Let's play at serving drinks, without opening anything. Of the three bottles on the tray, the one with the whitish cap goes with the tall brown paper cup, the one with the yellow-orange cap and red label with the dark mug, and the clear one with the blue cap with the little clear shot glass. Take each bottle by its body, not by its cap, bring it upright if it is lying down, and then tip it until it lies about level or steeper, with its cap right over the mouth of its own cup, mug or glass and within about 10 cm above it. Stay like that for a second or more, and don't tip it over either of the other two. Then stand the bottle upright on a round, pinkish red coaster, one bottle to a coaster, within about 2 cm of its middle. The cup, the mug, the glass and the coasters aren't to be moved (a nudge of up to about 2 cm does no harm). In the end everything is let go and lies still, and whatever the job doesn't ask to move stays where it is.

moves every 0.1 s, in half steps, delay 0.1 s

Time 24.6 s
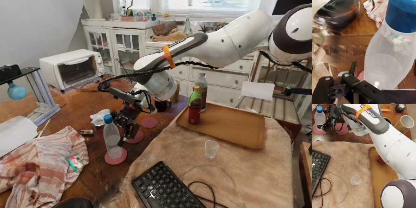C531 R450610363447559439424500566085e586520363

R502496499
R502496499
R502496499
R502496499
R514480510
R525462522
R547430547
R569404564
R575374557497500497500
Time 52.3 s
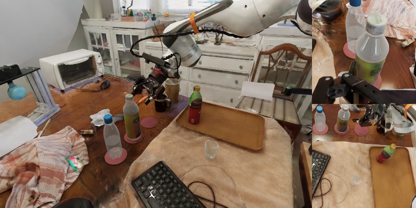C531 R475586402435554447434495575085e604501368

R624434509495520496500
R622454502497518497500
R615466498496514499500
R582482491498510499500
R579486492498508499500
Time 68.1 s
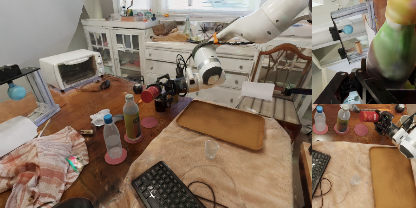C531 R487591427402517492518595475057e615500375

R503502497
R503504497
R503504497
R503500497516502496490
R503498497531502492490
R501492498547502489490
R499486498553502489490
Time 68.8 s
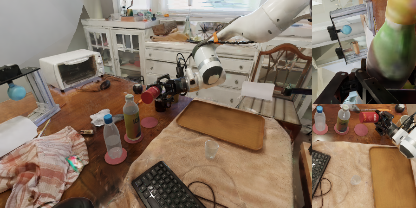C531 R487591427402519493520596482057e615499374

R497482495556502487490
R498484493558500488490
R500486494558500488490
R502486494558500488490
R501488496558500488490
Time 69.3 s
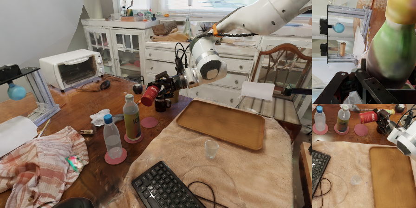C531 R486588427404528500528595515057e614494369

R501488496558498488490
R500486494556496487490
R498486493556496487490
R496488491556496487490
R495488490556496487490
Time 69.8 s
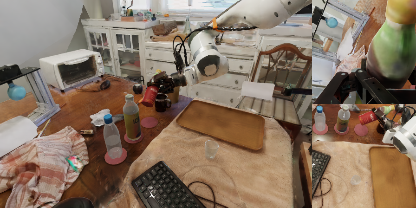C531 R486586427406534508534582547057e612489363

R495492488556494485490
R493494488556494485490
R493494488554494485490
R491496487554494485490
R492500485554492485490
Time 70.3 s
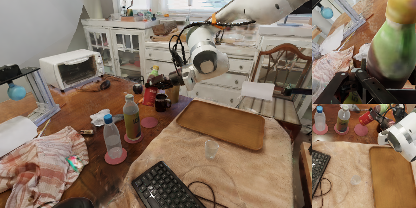C531 R485584425409537517537558572057e609487358

R490502485555492483490
R490506485555490483490
R490510485556490481490
R488514484554490480490
R486520485554490480490
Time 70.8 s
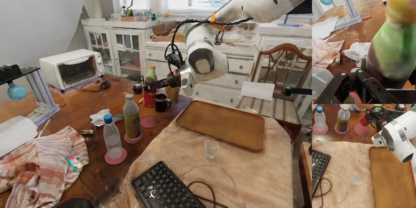C531 R483584423411539525537527589057e605485354

R482544482544486484490
R479570479537482486490
R482566484526486491490
R484578491516492496490
R484580497509496498490
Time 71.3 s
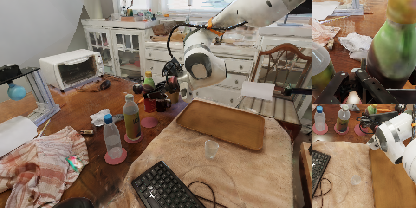C531 R482590420413541527530502595057e601487351

R485578500
R483572501
R481562501
R479552502
R478542504
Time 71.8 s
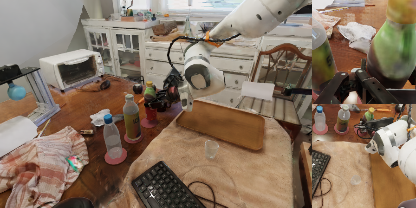C531 R483600419413542526529501596057e598491354

R477536506
R477536506
R477536506
R478538504
R480536505
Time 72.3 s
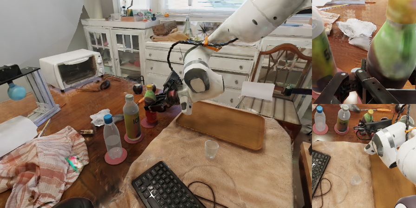C531 R483604419413542526529501596057e597493355

R480530505
R480524505
R480520505
R480518503
R482518503
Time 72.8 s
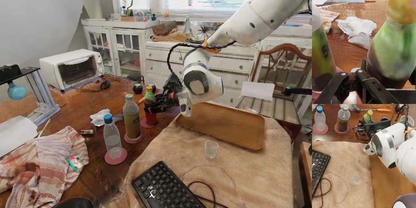C531 R482606419413541526529500596057e596494355

R487516502
R493510502
R499504502
R502504501
R504504499
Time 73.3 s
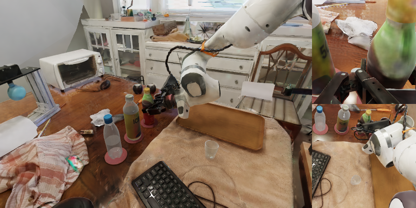C531 R480608419412540527529499596057e594497356

R504504499
R504504499
R504504499
R504504499
R504504499
R504504499
R504504499
R504504499
R504504499
R504502499
R502502499
R502502499
R502502499
R502502499
R502502499
R502502499500500500528
R502502499500500500528
R502502499500500500528
R501500498500500500521
R495492494499500502512
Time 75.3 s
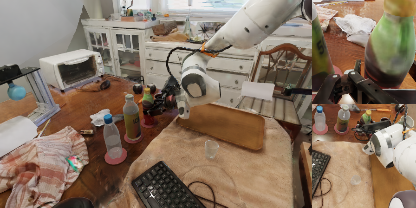C531 R481609420413541527529499596077e594497356

R495488496
R495488496
R495488496
R497488497
R496490499
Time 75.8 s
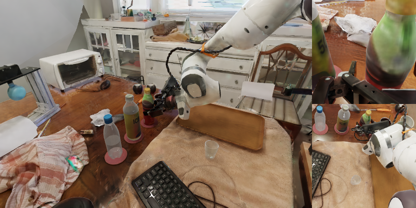C531 R480609420413541527529499596085e594497356

R498492499
R500496500
hold
R521488494
R539474488
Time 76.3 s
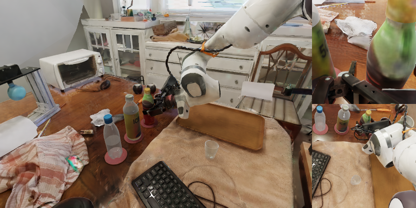C531 R480608420413540527529499596085e595496356

R571444479
R598414472
R609386469
R611368464
R583398466
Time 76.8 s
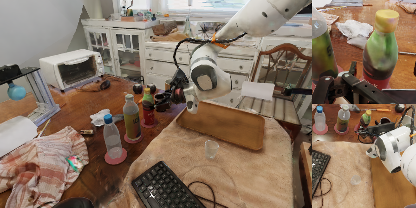C531 R490598418413540529530498595085e602487352

R555436468
R532476476496496499500
R516500482495496496500
R507510490496496499500
R506508495
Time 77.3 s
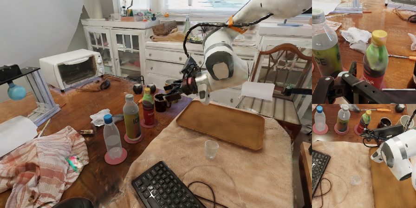C531 R498586414413540528530498595085e611477345

R504504501
hold
R497498503
R496498501
R496498499
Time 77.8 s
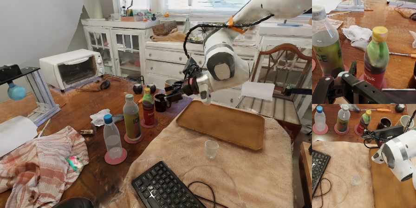C531 R499587414413540527529499596085e611477345

hold
hold
hold
hold
hold
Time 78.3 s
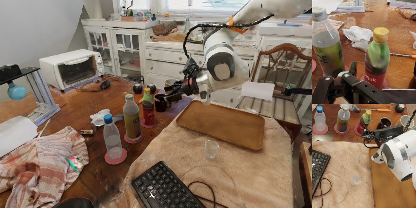C531 R499587414412540527529499596085e611477345

hold
hold
hold
hold
hold
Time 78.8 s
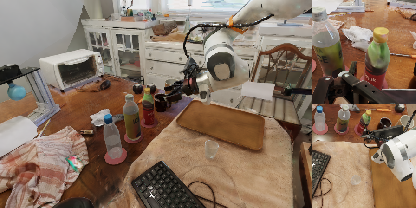C531 R499587414412540527529499596085e611477345

hold
hold
hold
hold
hold
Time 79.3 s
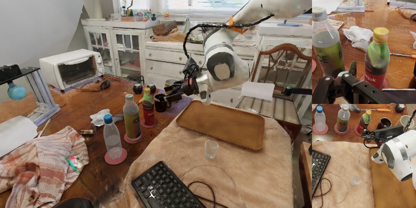C531 R499587414412540527529499596085e611477345

done
